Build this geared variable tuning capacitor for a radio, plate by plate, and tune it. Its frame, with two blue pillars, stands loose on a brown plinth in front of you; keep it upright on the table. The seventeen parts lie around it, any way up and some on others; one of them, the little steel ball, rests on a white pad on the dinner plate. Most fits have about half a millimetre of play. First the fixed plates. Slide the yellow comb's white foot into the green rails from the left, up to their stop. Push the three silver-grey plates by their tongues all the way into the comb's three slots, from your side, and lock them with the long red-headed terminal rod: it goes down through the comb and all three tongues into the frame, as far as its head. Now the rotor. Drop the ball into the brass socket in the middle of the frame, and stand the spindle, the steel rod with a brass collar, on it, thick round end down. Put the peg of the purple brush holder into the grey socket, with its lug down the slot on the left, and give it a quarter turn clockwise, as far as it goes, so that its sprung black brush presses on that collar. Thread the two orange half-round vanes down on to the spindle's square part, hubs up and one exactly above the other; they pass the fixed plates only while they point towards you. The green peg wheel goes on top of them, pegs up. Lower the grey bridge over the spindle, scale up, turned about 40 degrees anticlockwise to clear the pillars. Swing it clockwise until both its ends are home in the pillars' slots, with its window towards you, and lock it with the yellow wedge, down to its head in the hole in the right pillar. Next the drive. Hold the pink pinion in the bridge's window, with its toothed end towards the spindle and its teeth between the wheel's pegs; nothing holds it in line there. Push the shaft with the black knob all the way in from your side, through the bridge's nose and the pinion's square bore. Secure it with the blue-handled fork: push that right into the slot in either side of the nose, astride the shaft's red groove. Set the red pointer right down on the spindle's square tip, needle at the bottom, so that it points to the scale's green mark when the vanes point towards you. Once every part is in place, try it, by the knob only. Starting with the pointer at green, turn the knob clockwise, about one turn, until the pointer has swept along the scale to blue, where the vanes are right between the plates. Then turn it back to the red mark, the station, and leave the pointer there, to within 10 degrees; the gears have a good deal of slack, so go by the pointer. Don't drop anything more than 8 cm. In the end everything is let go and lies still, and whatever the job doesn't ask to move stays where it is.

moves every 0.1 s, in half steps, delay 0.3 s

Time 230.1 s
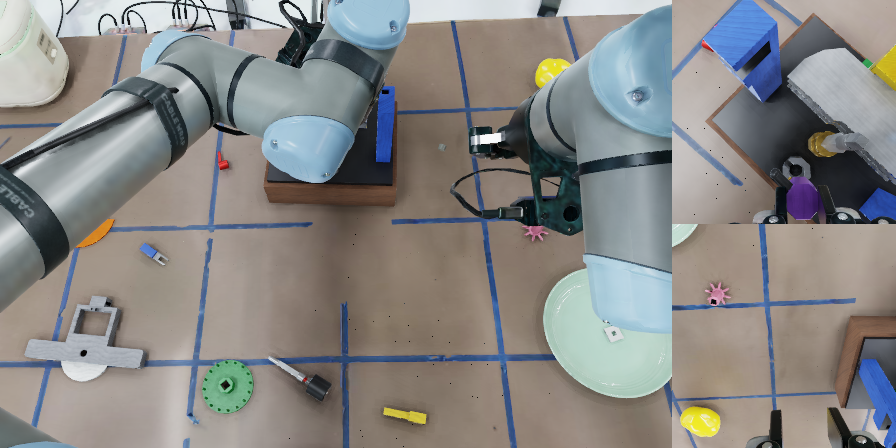C565 R546629334500591542400500498033 L490659359482596520575500566023

L494518504
L496518502
L498518500
L498520500
L498516500
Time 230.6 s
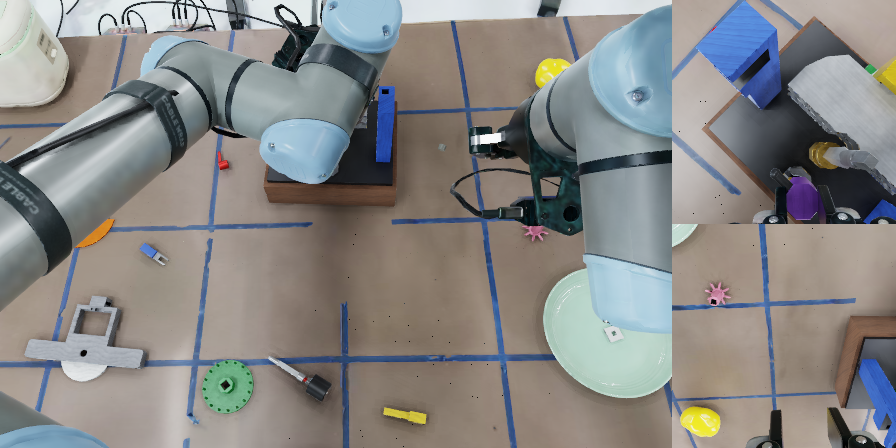C565 R546629334500591542400500498033 L489661361482596520575500566023

L498516500
L498516500
L498516500
L500514498
L500514498
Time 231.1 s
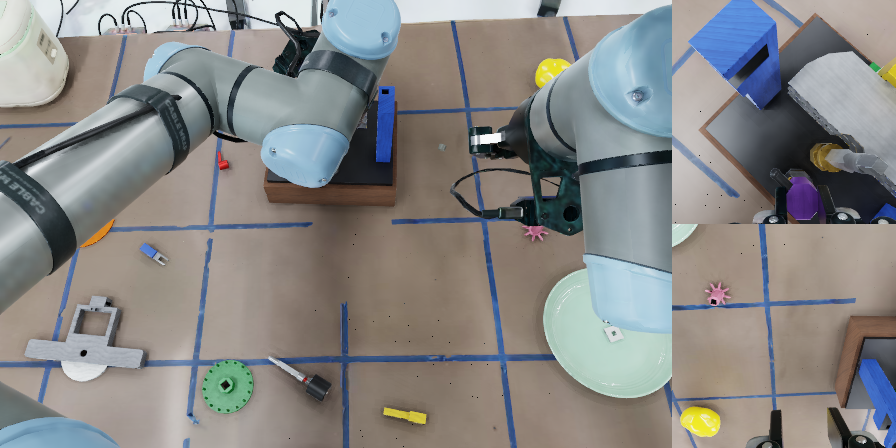C565 R546629334500591542400500498033 L489663361482596520575500566023

L500512500
L500512500
L500512500
L500510500
L500510500
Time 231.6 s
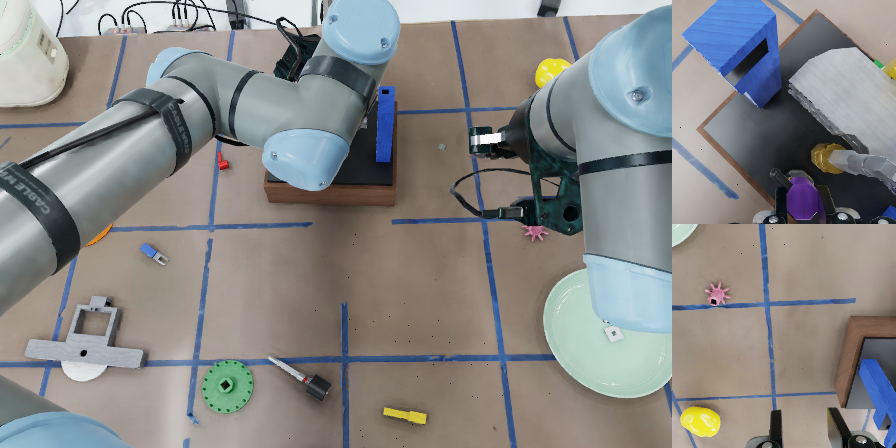C565 R546629334500591542400500498033 L489665361482596520575500566023

L500510500
L500510500
L500508500
L500508498
L500508498
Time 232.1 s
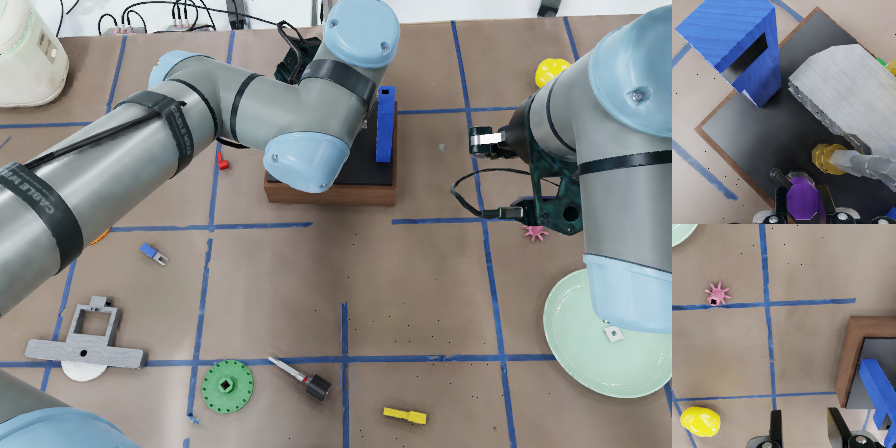C565 R546629334500591542400500498033 L489667361482596520575500566023

L500510498
L500510500
L500508500
L500506500
L500504500
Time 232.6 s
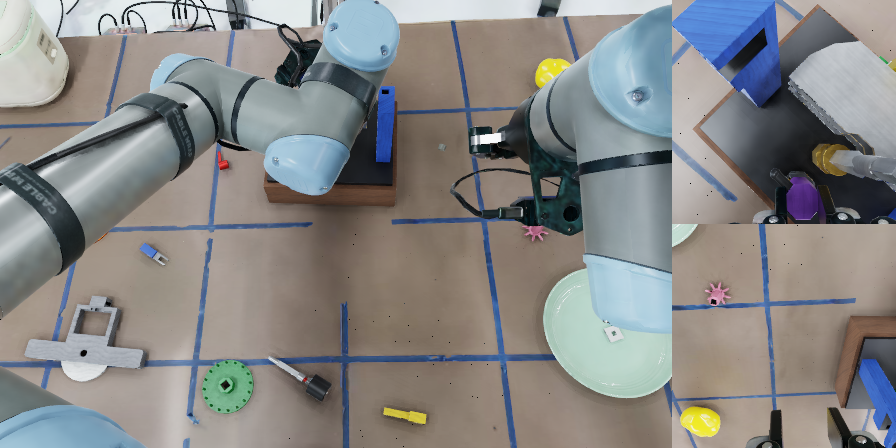C565 R546629334500591542400500498033 L489668361482596520575500566023

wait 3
L500502500502516502490
L500500500502530502490
L500500500502544502490
L500500498502554500490
L500500498500560500490
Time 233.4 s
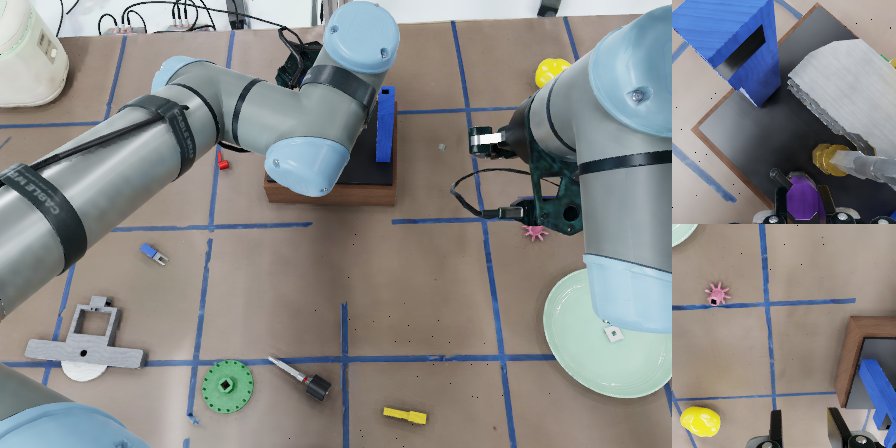C565 R546629334500591542400500498033 L489668361483596521576500565023

L500500498500562500490
L500500498500562500490
L500500498500564500490
L500500498500564500490
L500500498500564500490
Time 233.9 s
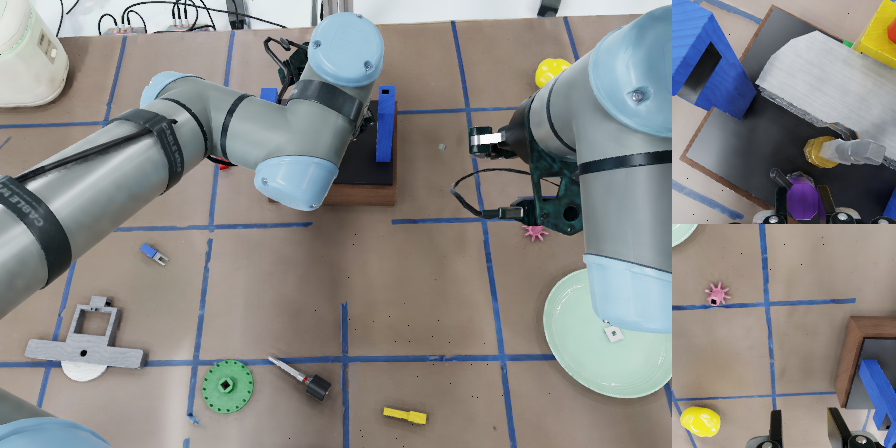C565 R546629334500591542400500498033 L489668361488596525591500542023

L500500498500564500490
L500500498500562500490
L500500498500562500490
L500500498500562500490
L500500498500564500490
